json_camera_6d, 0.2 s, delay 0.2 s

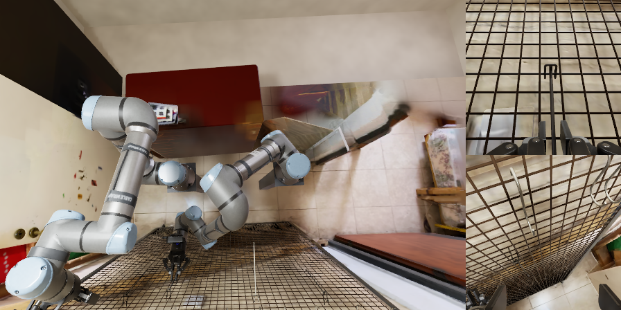R -481 438 734, -17 59 79, -94 -34 6, 88. L -268 561 1057, 2 71 -70, -100 3 -1, 18. Camera 2401, 0 -20 -98
{"right": {"position": [-0.481, 0.438, 0.734], "rotation": [-0.302, 0.735, -0.607, -0.939, -0.340, 0.055], "gripper": 0.088}, "left": {"position": [-0.268, 0.561, 1.057], "rotation": [-0.015, -0.701, -0.713, -1.000, 0.027, -0.005], "gripper": 0.018}}

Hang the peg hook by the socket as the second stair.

{"right": {"position": [-0.481, 0.438, 0.734], "rotation": [-0.303, 0.735, -0.607, -0.939, -0.341, 0.056], "gripper": 0.088}, "left": {"position": [-0.269, 0.557, 1.052], "rotation": [-0.008, -0.702, -0.712, -1.000, 0.025, -0.014], "gripper": 0.000}}
